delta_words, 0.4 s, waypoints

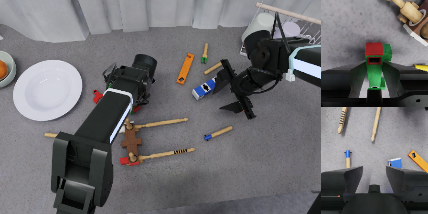R 172 633 282, -42 91 -3, -35 -13 93, 45. L -93 730 319, -21 95 23, -74 -1 -67, 26. Camera 756, 1 92 38, 100 -1 0

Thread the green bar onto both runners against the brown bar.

R left 51 up 3 away 9 tipaway 11 ccw 12 tipleft 7 open 1 L right 11 up 67 near 10 cw 6 tipright 12 close 26
